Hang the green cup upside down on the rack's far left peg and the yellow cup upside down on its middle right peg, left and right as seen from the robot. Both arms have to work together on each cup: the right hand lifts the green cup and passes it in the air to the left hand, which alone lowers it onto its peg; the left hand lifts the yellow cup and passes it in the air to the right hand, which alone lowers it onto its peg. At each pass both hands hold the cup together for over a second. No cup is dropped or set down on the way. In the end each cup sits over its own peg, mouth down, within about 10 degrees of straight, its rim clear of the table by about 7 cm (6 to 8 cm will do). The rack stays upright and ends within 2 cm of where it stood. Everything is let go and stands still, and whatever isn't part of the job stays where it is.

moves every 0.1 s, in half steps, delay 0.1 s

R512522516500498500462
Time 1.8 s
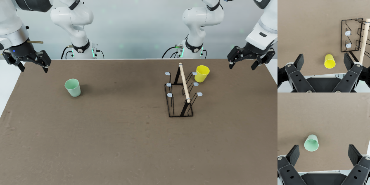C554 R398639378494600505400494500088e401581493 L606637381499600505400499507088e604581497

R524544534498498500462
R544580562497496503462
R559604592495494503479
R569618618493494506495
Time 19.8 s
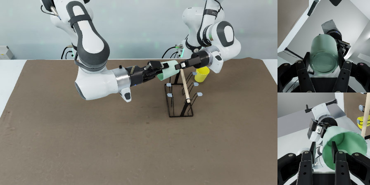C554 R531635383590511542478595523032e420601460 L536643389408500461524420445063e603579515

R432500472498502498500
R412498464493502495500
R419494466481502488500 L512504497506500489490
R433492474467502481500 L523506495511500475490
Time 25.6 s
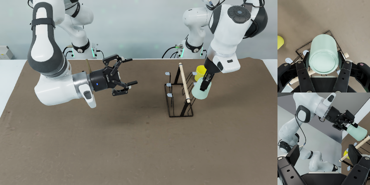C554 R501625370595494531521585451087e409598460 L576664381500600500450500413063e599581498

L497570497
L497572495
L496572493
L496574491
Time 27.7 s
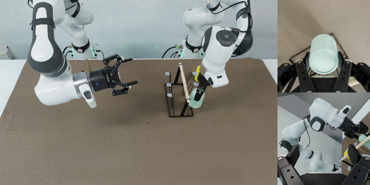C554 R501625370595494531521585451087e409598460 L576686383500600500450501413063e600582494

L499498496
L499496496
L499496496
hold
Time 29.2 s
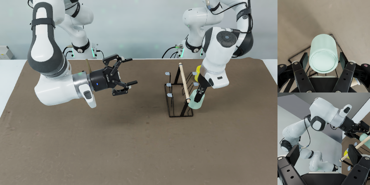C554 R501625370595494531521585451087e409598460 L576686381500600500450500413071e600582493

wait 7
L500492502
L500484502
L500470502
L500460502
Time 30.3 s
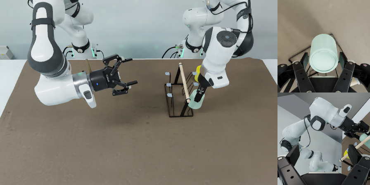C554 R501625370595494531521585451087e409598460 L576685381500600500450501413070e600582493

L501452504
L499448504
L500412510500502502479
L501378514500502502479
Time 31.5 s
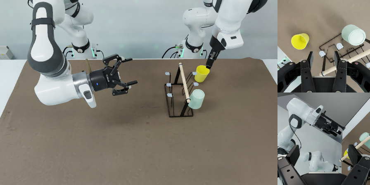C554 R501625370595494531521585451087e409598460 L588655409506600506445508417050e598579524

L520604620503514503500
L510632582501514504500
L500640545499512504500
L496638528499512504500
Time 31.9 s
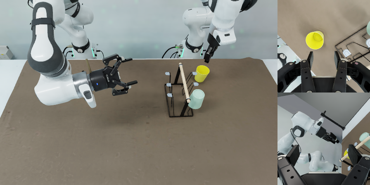C554 R501625370595494531521585451087e409598460 L593667427508599509441512420050e597582539

L494620520499510504500
L493604516499510504500
L490584510499508504500
L489570506499506504500
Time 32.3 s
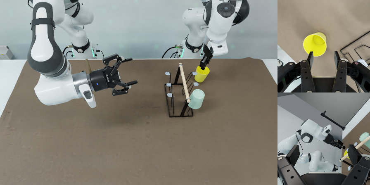C554 R501625370595494531521585451087e409598460 L594685431509599510439513422050e597582539

L488548501497504505500
L487532499497504505500
L487520497497504505500
L487514495497504505500
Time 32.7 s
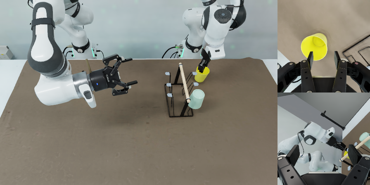C554 R501625370595494531521585451087e409598460 L594689432509599510438514423050e597582538

L487514495497504505500
L487514495497504505500
L489514498497502505500
L496510499
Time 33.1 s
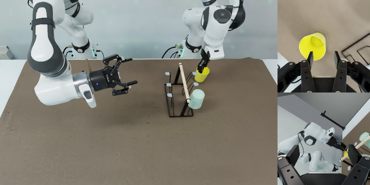C554 R501625370595494531521585451087e409598460 L593690431508599509437512423050e597582538

L500506500
hold
L504498499
L504498499
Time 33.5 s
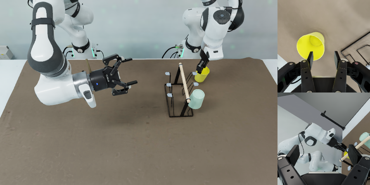C554 R501625370595494531521585451087e409598460 L592691431507599508437511423050e597582538

hold
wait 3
L500512500
L500524500
L502548502
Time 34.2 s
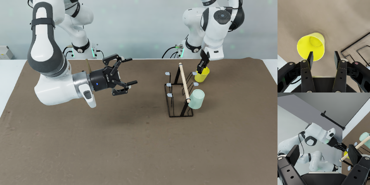C554 R501625370595494531521585451087e409598460 L593691431507599508437511423050e596582537

L505568505
L505574505
L505572505
L502548502
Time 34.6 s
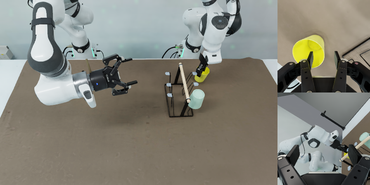C554 R501625370595494531521585451087e409598460 L593699431507599507437510423050e596581535

L500528500
L498512498
L498504498
L498502498502500500460
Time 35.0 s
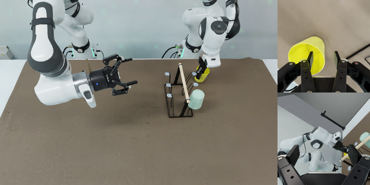C554 R501625370595494531521585451087e409598460 L594704432507599508437510423050e596580531

L498502498502500500460
L498502498502500500460
L498502498502500500468
L500502498500500500484
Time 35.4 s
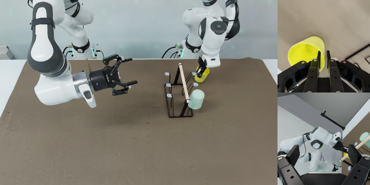C554 R501625370595494531521585451087e409598460 L594704432507599508437511423012e596580531

L500500498500500500491
L500500498500500500493
L500500498500500500493
L500500498500500500493
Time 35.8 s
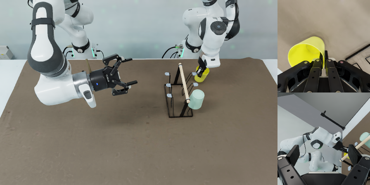C554 R501625370595494531521585451087e409598460 L593704432507599508437511423006e596580531

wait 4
L502470500
L504440501
L505388505493500516493
L509344512488500531493
L508312519480502547493
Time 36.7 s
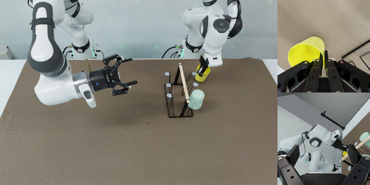C554 R501625370595494531521585451087e409598460 L594698429504600508437509423006e597581533

L504298528474502557493
L497298533469504564493
L489304533467504566493
R506508511 L472312520466506571493
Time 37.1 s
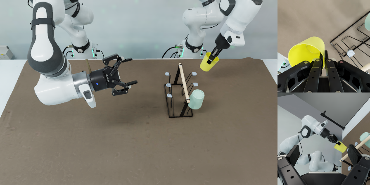C554 R501625370595494531521585451087e409598461 L596666429472596494441478422006e602586550

R511516522 L455318508467506573493
R521528540 L419338487467506573493
R530536555 L393354468469506572493
R536540562496502501500 L365392452468508570493
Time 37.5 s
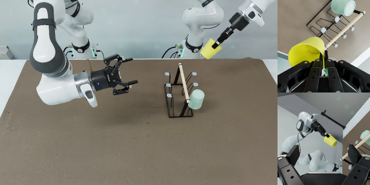C554 R502627373595494532521585453087e409597462 L591644427443580481454449427006e607590558

R538542563495504503500 L349420439466506571493
R536538560495504503500 L345456429468504568493
R532534554495506503500 L347486427469504566493
R529532549496506501500 L360506432474504559493
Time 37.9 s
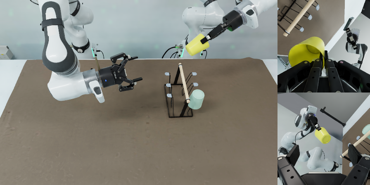C554 R507634381595495532521585452087e410594466 L569631416418550471476425438006e614589554

R526530543496506501500 L373514435475502553493
R525526538 L393516441479500544493
R525520531496504499500 L407512447481500537493
R524516525498506498500 L425506457484500528493
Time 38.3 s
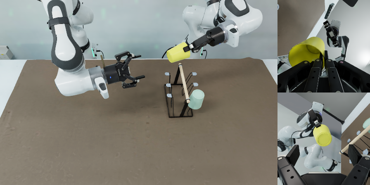C554 R510639389595497532519585451087e410591470 L549634406408522468498415447006e619584541

R523512522498506498500 L438498460485500524493
R520510518497506497500 L459486470485500518493
R519506514497506497500 L471478480487500515493
R518500506497506497500 L485472489490500512493
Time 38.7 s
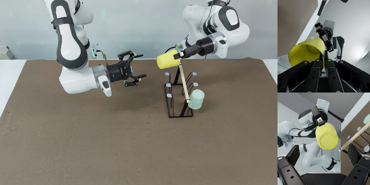C554 R512642393595499533518585451087e411590472 L540639401406513467506414450006e618581530

R514494499497506497500 L493468497490500510493
R513490493497506495500 L497466503492500508493
R512490491497506495500 L498468502492500508493
R512492491499506494500 L497468505492500508493
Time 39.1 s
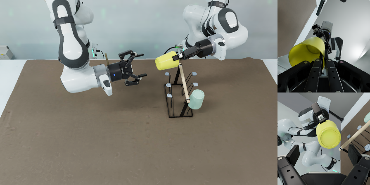C554 R512643395594499533518585451087e411590473 L539639399406511467507414450006e617580528

R512492491499506496500 L497468505492500508494
R510492492499506496500 L497474505491500506494
R509492494499506496500 L499480506495500503494
R503494497 L500486508
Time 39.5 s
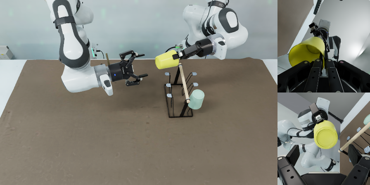C554 R513642394595498531518584450087e411590473 L538636399406508467509412453006e617580528

L502490508
L502494508
L501498506
L501504506
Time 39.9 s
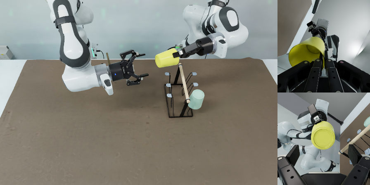C554 R514642394595497530518584449087e411589474 L538634399406507467510412454006e617581528

L501506504
L501508504
L500506502
hold
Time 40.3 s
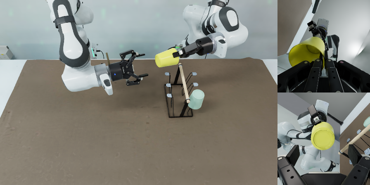C554 R513642394596497529518584449087e411589474 L538635400406507467510412454006e618581529

hold
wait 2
R521500510
R541500518
R568500528
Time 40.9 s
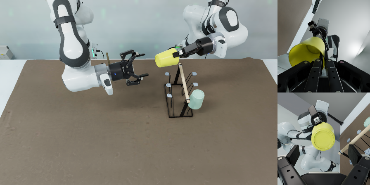C554 R514641394596497529518584449087e412589474 L538635400406507467510412454006e618581529

R586500537500498500500
R586500537
R577500532
R547500518
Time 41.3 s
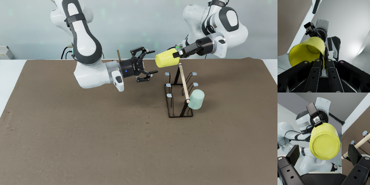C554 R526641399595497530519584450087e414589475 L538635400406507466510412454006e618581529

R524498505
R507498494
R502498491
R500498492
